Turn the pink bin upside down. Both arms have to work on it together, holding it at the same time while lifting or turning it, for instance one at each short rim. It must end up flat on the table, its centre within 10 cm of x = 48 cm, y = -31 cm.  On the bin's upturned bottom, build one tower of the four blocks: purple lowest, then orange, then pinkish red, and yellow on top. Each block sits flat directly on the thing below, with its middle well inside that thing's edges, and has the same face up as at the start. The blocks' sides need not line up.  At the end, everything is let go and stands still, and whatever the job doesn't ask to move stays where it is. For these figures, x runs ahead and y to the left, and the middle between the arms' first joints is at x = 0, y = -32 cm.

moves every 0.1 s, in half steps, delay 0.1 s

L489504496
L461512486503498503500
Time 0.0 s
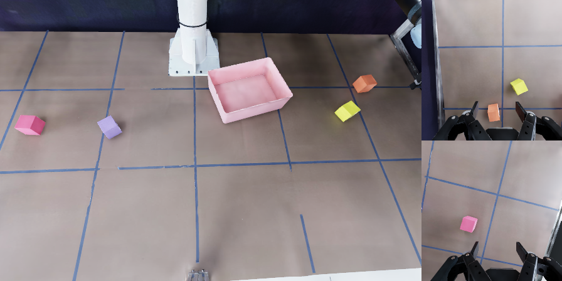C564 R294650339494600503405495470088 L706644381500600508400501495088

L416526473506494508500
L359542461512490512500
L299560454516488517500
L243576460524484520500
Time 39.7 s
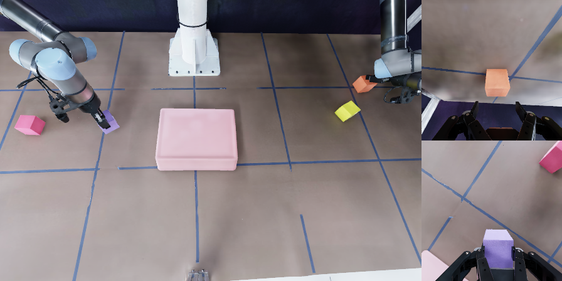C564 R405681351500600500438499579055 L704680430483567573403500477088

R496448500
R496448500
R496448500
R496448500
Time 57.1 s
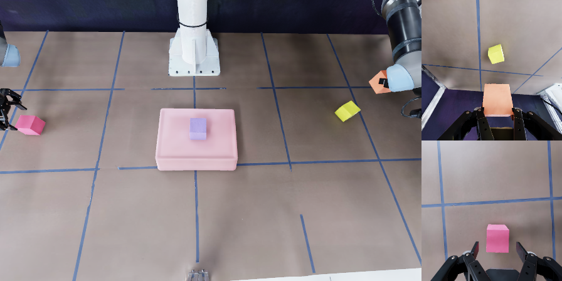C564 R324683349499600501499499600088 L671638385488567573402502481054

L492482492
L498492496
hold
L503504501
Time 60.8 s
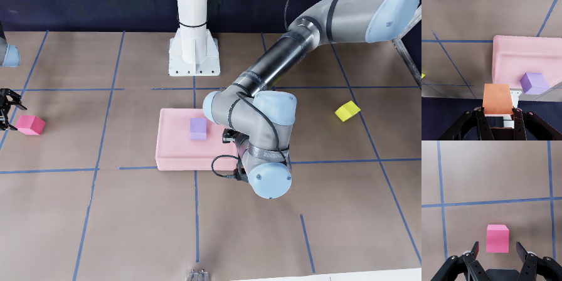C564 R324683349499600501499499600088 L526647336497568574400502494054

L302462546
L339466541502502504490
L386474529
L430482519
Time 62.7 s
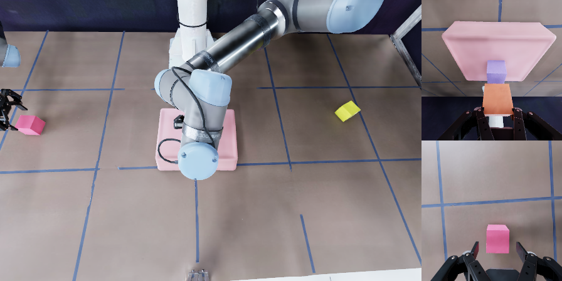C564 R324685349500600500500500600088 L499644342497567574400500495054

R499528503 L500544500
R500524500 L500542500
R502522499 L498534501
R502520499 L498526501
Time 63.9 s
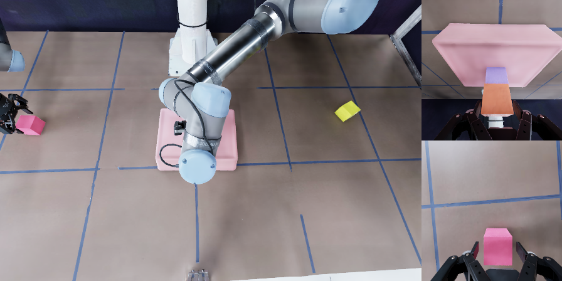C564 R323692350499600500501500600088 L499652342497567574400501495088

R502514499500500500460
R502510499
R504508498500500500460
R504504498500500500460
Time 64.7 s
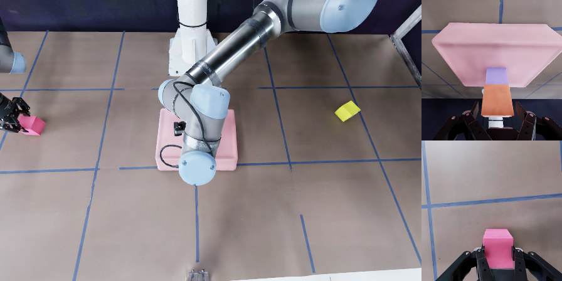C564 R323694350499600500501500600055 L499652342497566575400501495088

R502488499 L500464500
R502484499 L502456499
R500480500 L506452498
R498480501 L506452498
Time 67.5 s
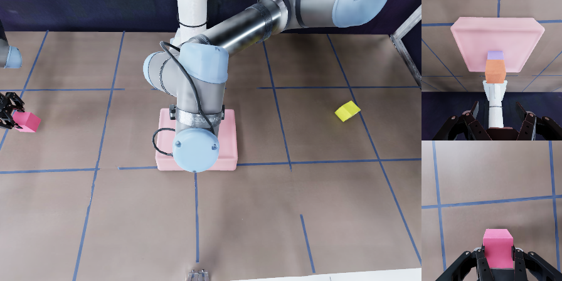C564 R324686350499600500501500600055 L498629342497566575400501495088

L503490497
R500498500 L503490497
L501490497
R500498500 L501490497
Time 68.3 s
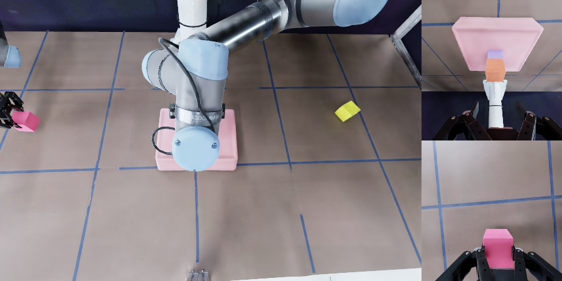C564 R324685350499600500501500600055 L498627342497566575400501495088

L502496499
L502498499
L504498498
L504500498
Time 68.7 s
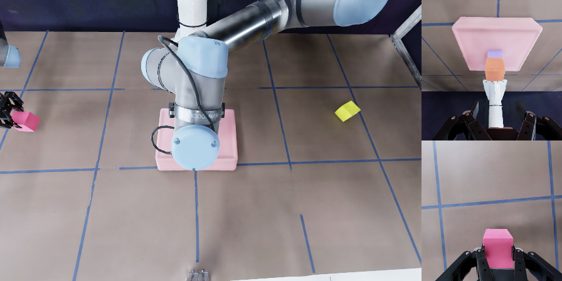C564 R324685350499600500501500600055 L498626342497566575400500495088

L504502498
L504502498
hold
hold
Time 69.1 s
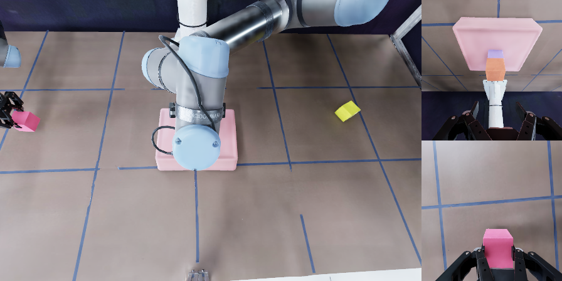C564 R324685350499600500501500600055 L499626342497566575400501495088

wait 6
L506506498
L530524489498498501500
L568552475496494500500
L618586460495490498500
L671616448492486497500
L724642445492482497500
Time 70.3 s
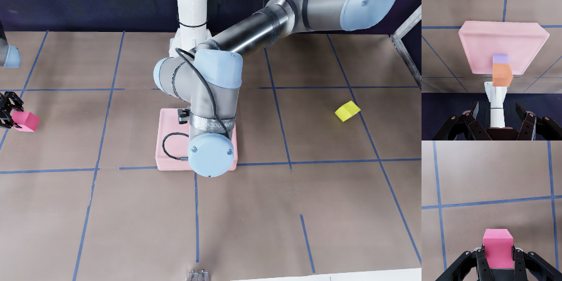C564 R324685350499600500501500600055 L508634338495567574400501493088

L689616458493484499500
L728628463492482497500
L767636472490480498500
L719610482492484497500
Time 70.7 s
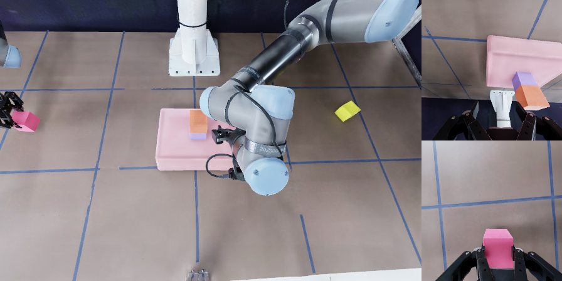C564 R324685350499600500501500600055 L534650333491570571401502485088

L765620494490480498500
L699586501493486499500
L748596519492482497500
L691570518495486498500
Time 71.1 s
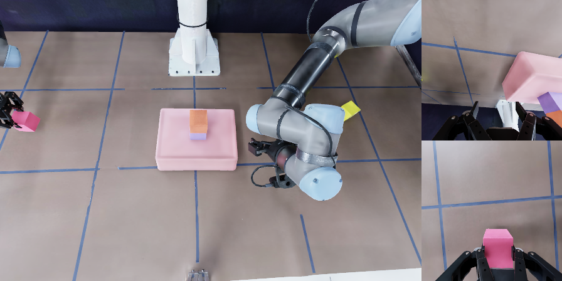C564 R324685350499600500501500600055 L560662332487572568402502479088

L746582540492482497500
L690560536495484498500
L742570561492480497500
L781570590490476498500
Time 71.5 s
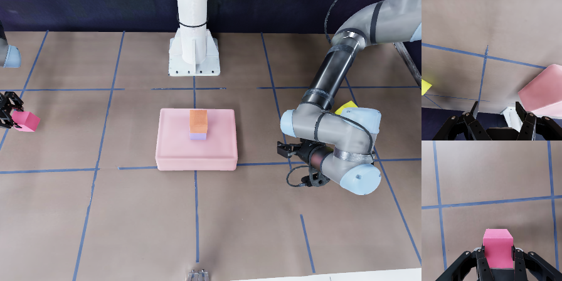C564 R324685350499600500501500600055 L589672336483574565404503472088

L733556580490482498500
L760552608490478498500
L687534585493484499500
L710530612493482499500
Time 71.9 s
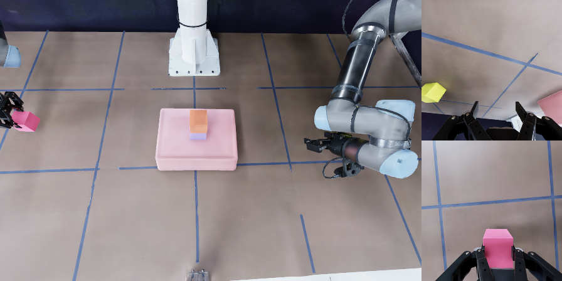C564 R324685350499600500501500600055 L617679345479577561407503464088

L722526637490480498500
L679518617493484499500
L685512636491482499500
L674506647493482499500
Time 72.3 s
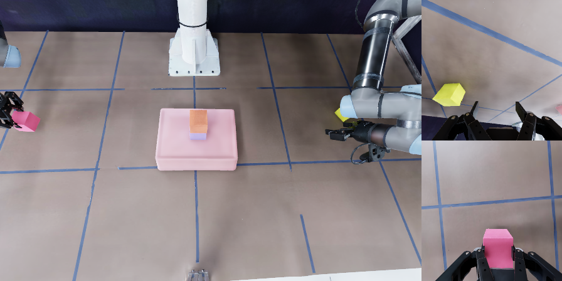C564 R324685350499600500501500600055 L644682361475579556410502457088

L667500655491480499500
L651496653493482499500
L623492634493484499500
L587492602496488500500
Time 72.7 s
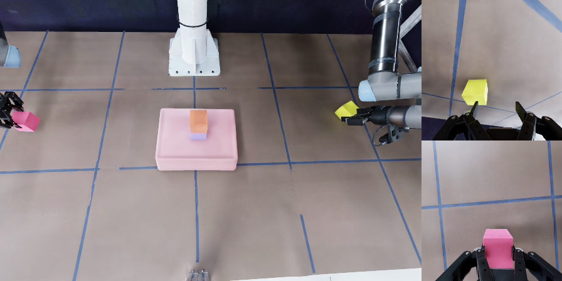C564 R324685350499600500501500600055 L662683377472581552413501451088

L555494566497492499500
L529496537
L513498520
L506498508
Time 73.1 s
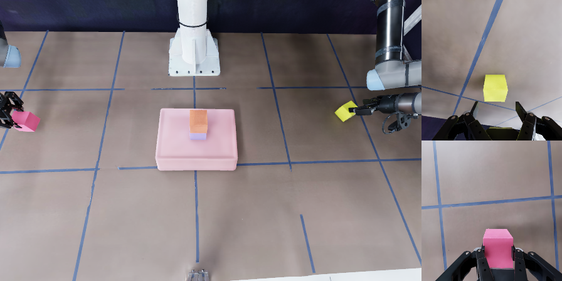C564 R324685350499600500501500600055 L671682387470582549415501447088

L502498504
hold
hold
hold
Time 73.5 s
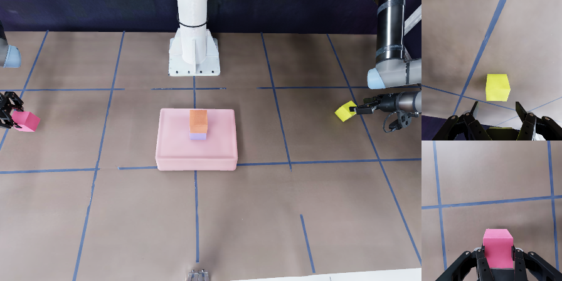C564 R324685350499600500501500600055 L671682387470582549415501447088

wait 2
R508500494
R534500477
R572500449
R622498419
R675494392500498500490
R732486372
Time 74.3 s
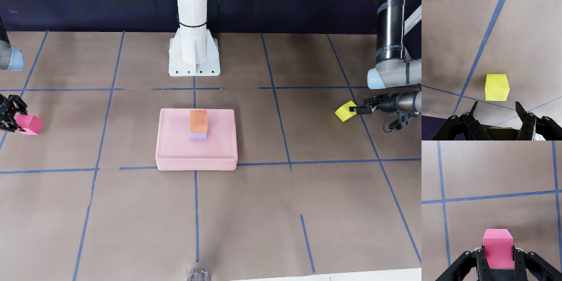C564 R333685343499600500501500600055 L671682387470582549415501447088

R695486396
R737474393501496502490
R777458396
R731464420
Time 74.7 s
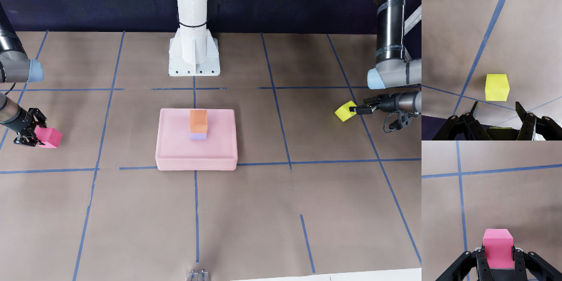C564 R360683329499600501500499600055 L671682387470582549415501447088

R780444421
R711454448
R763432452
R702446468
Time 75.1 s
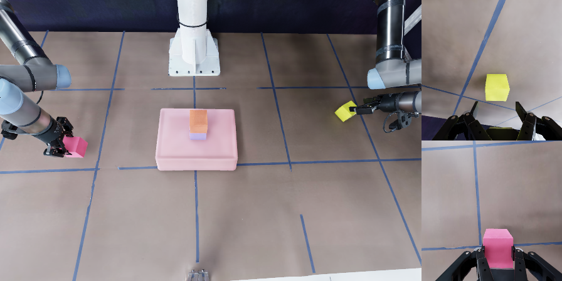C564 R390677320499600501499499600055 L671682387470582549415501447088

R759418475500498500490
R702434485
R758404498
R700422503
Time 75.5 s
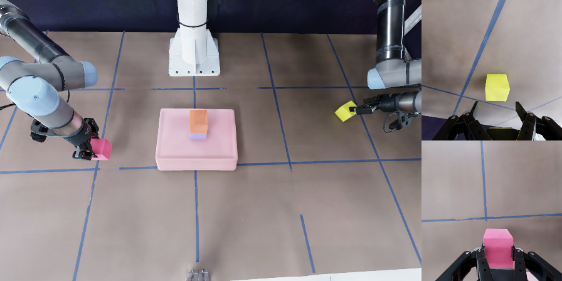C564 R417669317499600501499499600055 L671682387470582549415501447088

R750392519500496500490
R691414518
R734382536
R677406532
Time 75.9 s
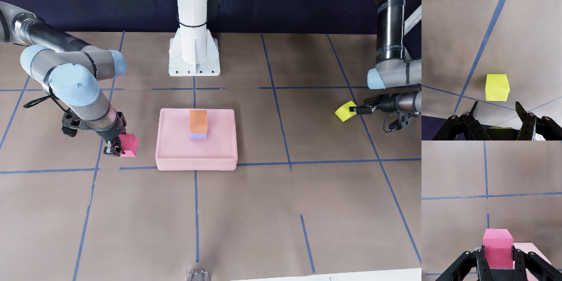C564 R443658319499600501498499600055 L671682387470582549415501447088

R712376552
R731352570
R687376561
R693358574499498498490
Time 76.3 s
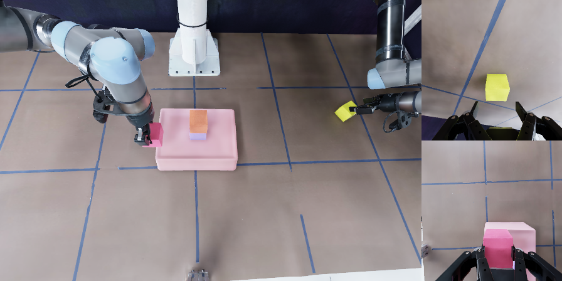C564 R469643325498600501497499600055 L671682387470582549415501447088

R681356581
R670354586
R649366582
R611394565
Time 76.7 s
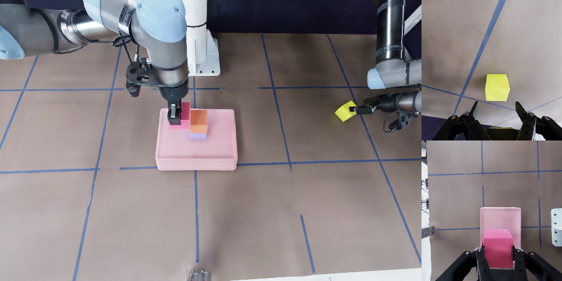C564 R489627334499600501496499600055 L671682387470582549415501447088

R572428545
R542456527
R522476516
R512488508
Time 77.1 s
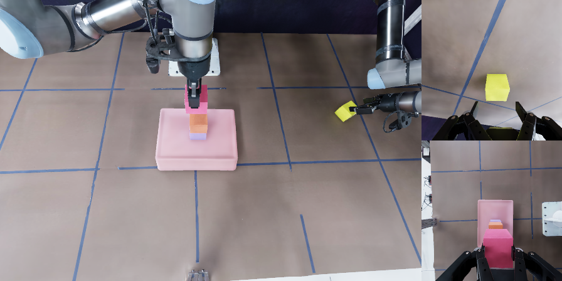C564 R498618339499600501496499600055 L671682387470582549415501447088

R506494504
hold
hold
R497504499
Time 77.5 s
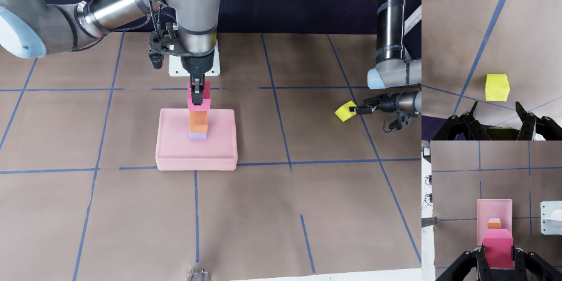C564 R499617340499600501496499600055 L671682387470582549415501447088

R497504497
R497504497
R497504497
R497504497
R497504499
hold
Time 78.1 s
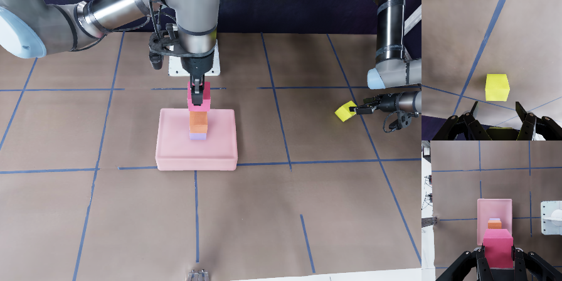C564 R499618340499600500496500600055 L671682387470582549415501447088

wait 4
R500510500 L500504500
R500522500 L500508500
R498534501 L500512500500502500500
R498544501 L500516500
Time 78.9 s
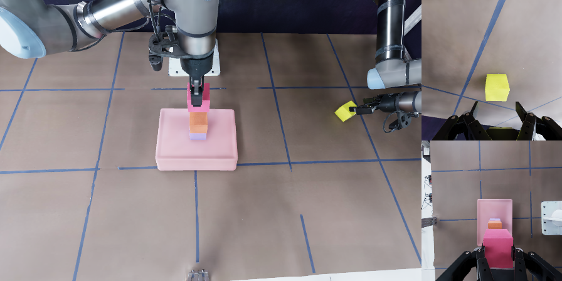C564 R498619339499600500496500600055 L671682387470582549415501447088

R499548503 L498518501
R498550501 L498518501
R499550503 L498518501500502500500
R499550503 L500518500
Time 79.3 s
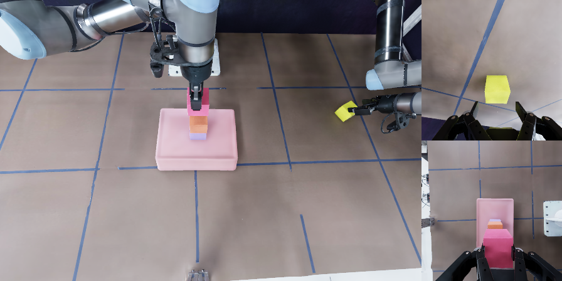C564 R498625339499600500496500600055 L671684387470582550415501448088

R499550503 L500516500
R499550503 L500514500
R501550502 L500512500
R501548502 L500510500
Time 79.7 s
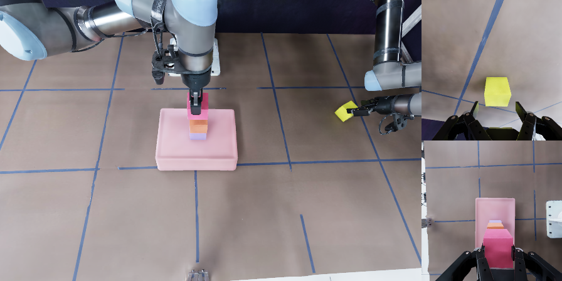C564 R498630339499600500496500600055 L671686387471582550414501448088

R501546502 L500512500
R498542501 L500512500
R499534503 L500514500
R499528503 L498516501
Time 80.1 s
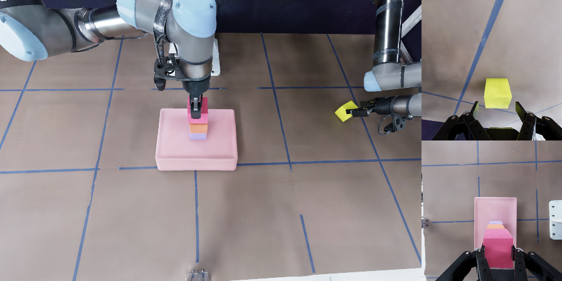C564 R498636339499600500496500600055 L671687387471582550414501448088

R501520502 L498516501
R501514502 L498516501
R501510502500500500533 L500516500
R501508502500500500533 L500516500
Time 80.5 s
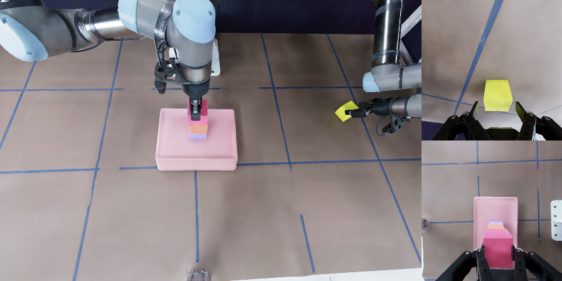C564 R498638339499600500496500600055 L671689387471582550414501448088

R501506502500500500533 L500518500
R501504502500500500533 L500518500
R501502502500500500527 L500518500
R501500502500500500512 L500518500
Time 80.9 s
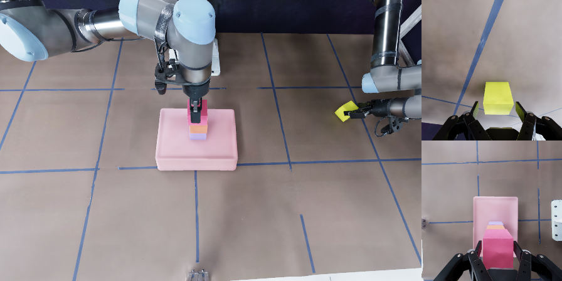C564 R498638340499600500496500600088 L671691387471582550414501448088

L500516500500500500460
L500516500500500500460
L500512500500500500460
L500508500
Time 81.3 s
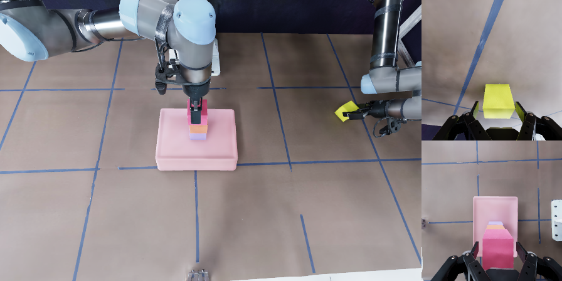C564 R498638340499600500496500600088 L671693387471582550414501448071

L498506501500500500460
L498504501500500500460
L498502501501500502460
L500502500501500502460
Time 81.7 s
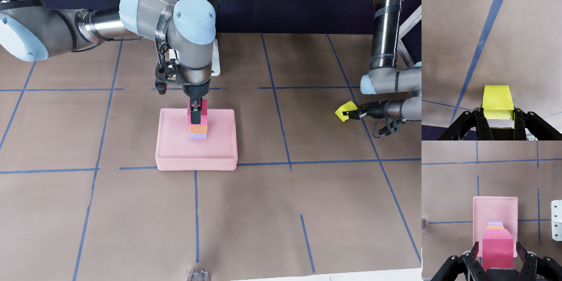C564 R498638340499600500496499600088 L671693387471582550414501449056

R500486500 L500492500
R500476500 L500482500
R501464497 L500474500
R501454497 L499466498
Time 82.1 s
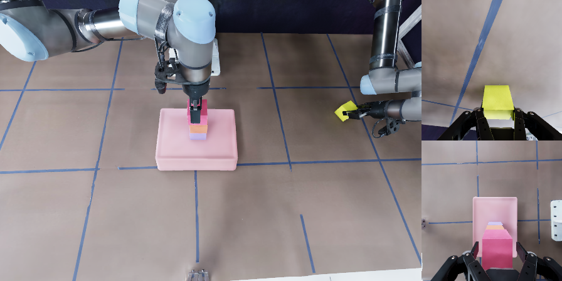C564 R497637340499600501496499600088 L670693387470581550414500449056

R503448497 L502464499
R501446497 L502462499
R501446497 L503460501
R501448497 L503462501
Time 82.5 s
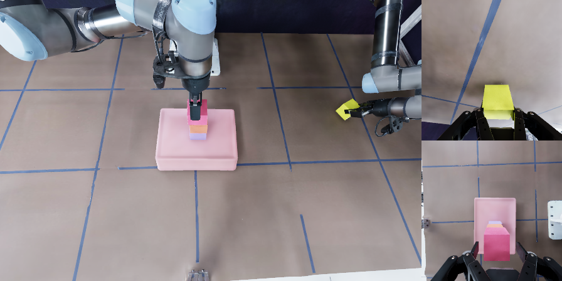C564 R497632340499600501496499600088 L670688387470581550414500448056

R502460499 L503470501
R504470498 L502478499
R504480498 L502486499
R504488498 L502492499
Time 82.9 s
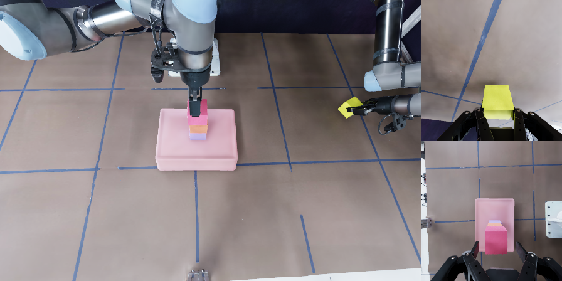C564 R497627340499600501496499600088 L670685387470581550414500448056

R501492497 L504494498
R501494497 L504496498
R501496497 L502498499
L503498501
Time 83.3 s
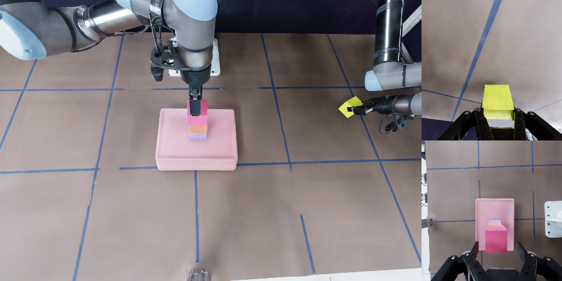C564 R498627340499600501496499600088 L670685387470581550414500448056

hold
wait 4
R481506495
R428522479
R350538460500498500500
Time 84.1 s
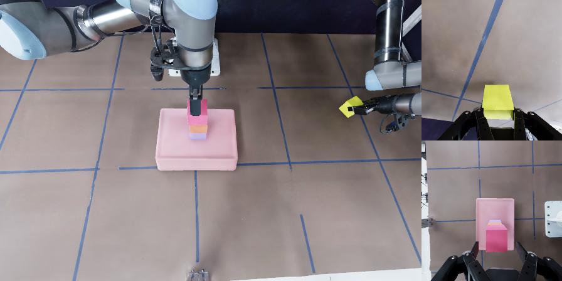C564 R497626339500600500496500600088 L671684387470581550414500448056

R261554446
R289546456
R234544460
R298530476
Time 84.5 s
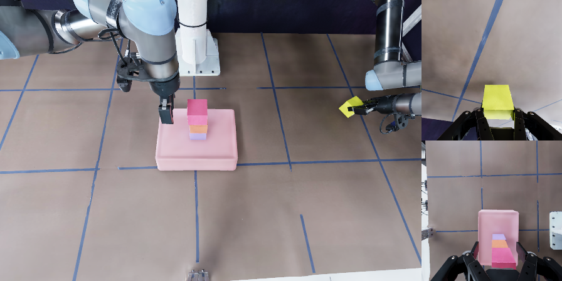C564 R473632333500600500495500600088 L671684387470581550414500448056

R250526486501498502500
R217516500
R267510505
R256500520
